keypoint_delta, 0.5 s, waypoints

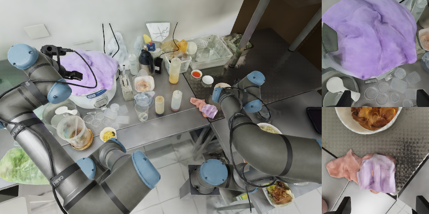R 406 922 607, -20 97 16, 76 26 -60, 87. L -409 637 546, -3 87 49, 100 2 2, 88. Camera 1070, 2 85 53, 100 -2 0

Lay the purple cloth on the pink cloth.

R500452500496500502503502497
